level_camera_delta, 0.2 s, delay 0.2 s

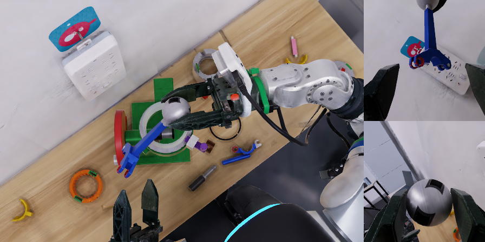R -10 667 158, -97 -8 -24, -25 48 84, 42. L -67 746 44, 6 -34 94, 44 85 28, 69. Camera 1050, 0 98 21, 100 0 0

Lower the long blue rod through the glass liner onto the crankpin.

R494501504526486475489 L477515490483510466501
